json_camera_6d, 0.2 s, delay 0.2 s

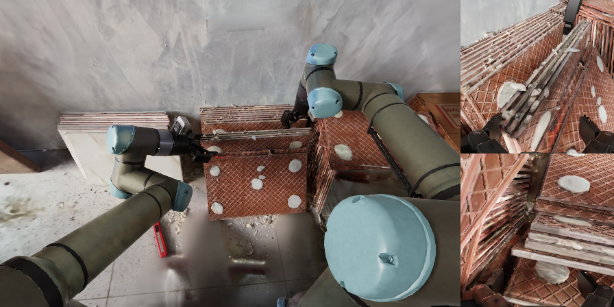R 264 -103 826, 6 51 86, -96 25 -9, 88. L -73 -28 750, 67 2 74, 54 66 -51, 88. Camera 858, 3 -52 -85
{"right": {"position": [0.264, -0.103, 0.826], "rotation": [0.262, 0.820, -0.509, -0.963, 0.254, -0.086], "gripper": 0.088}, "left": {"position": [-0.073, -0.028, 0.750], "rotation": [0.500, -0.748, -0.437, 0.545, 0.663, -0.513], "gripper": 0.088}}

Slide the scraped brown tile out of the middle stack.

{"right": {"position": [0.262, -0.101, 0.830], "rotation": [0.268, 0.818, -0.509, -0.961, 0.261, -0.086], "gripper": 0.088}, "left": {"position": [-0.071, -0.028, 0.747], "rotation": [0.499, -0.746, -0.441, 0.540, 0.666, -0.515], "gripper": 0.088}}
